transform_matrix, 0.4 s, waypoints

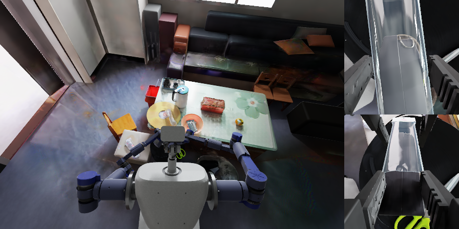R 468 16 156, 26 48 -84, 90 -44 3, 29. L 500 75 112, 9 -14 -99, 84 -52 15, 44. Camera -116 18 1504, 56 -2 -83, 0 -100 3
right matrix: 0.349 0.899 0.264 0.468 0.760 -0.436 0.481 0.016 0.548 0.033 -0.836 0.156; gripper: 0.029
left matrix: 0.533 0.842 0.086 0.500 0.843 -0.519 -0.140 0.075 -0.073 0.147 -0.986 0.112; gripper: 0.044

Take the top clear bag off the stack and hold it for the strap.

right matrix: 0.348 0.899 0.265 0.469 0.761 -0.436 0.481 0.019 0.548 0.034 -0.836 0.154; gripper: 0.018
left matrix: 0.533 0.842 0.088 0.500 0.843 -0.519 -0.138 0.072 -0.071 0.148 -0.987 0.114; gripper: 0.041
